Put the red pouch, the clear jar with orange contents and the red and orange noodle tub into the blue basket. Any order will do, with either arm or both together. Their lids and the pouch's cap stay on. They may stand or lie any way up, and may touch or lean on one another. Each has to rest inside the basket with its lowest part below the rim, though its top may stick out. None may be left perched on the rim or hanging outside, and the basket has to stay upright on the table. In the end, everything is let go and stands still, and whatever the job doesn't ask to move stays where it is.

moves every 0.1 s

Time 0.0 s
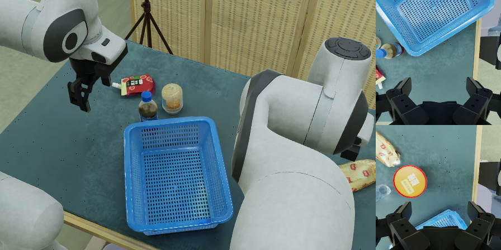C551 R556691373500600502458502409085e507607264 L442689425499600502457501410085e393607317

L501506510500498500500
L501512519500496500500
L502518528500495500500
L502518530500495500500
L502516530500495500500
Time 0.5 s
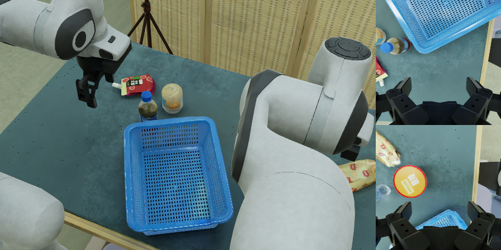C551 R556691373500600502458502409085e507607264 L443696436500600502464501407085e398602327

L502517530499495500500
L502518530499495500500
L503518530500495500500
L502517530500495500500
L502517530500495500500
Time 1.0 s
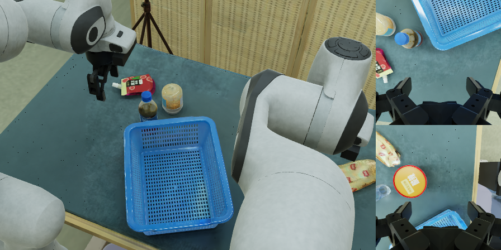C551 R556691373500600502458502409085e507607264 L444706451500600501473501404085e405599345

L502517530500495500500
L503518530500495500500
L503518529500494500500
L503518530500494500500
L503517530500495500500
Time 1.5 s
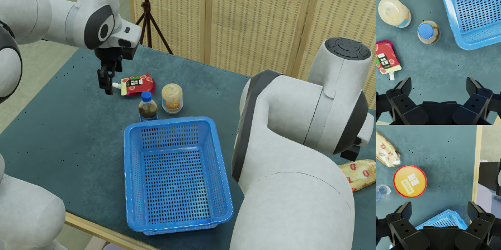C551 R556691373500600502458502409085e507607264 L445715465499600501482501402085e412600362

L503517530499495500500
L502517530499495500500
L502518530500495500500
L503518530500495499500
L503518529500495499500
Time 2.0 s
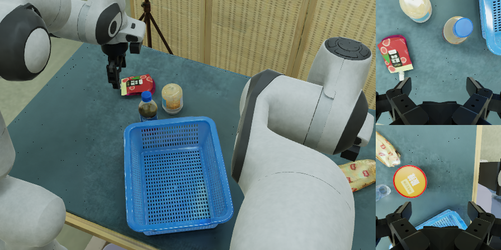C551 R556691373500600502458502409085e507607264 L446724480500600500491500400085e417605379

L503518530499494500500
L503518530500494500500
L503518530500495500500
L502518530500495500500
L502518530499495500500
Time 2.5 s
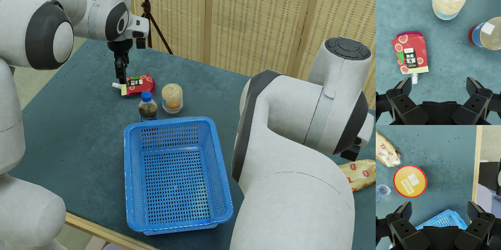C551 R556691373500600502458502409085e507607264 L447734495499600500501500400085e421613393

L503517528499495499500
L502510517499497500500
L501508514500497500500
L502507514500497500500
L501510517
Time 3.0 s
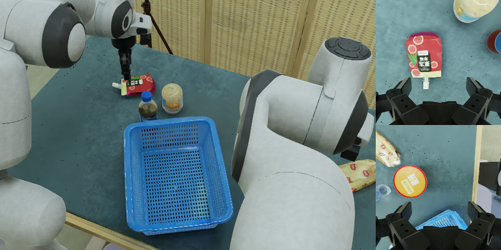C551 R556691373500600502458502409085e507607264 L448740504500600500507500400085e424620401

L501510514499498500500
L501505510
L501503508500498500500
L500505507
L500506507500498500500
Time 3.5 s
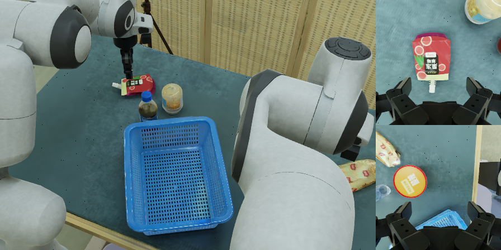C551 R556691373500600502458502409085e507607264 L449743508500600499510499400085e425624405

L500505508
L501504508
L500503505
L500501502
hold
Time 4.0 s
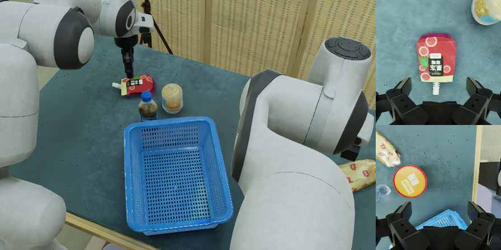C551 R556691373500600502458502409085e507607264 L449744511499600500511500401085e425627408

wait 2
L500509501
L499519502
L499529504
L500531504
L500529503
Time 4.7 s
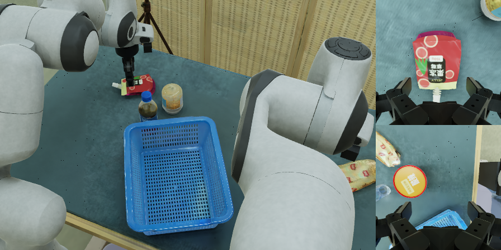C551 R556691373500600502458502409085e507607264 L448755511499600499511499401085e426632411

L501529503
L500527503
L501523503
L501516502
L501512501
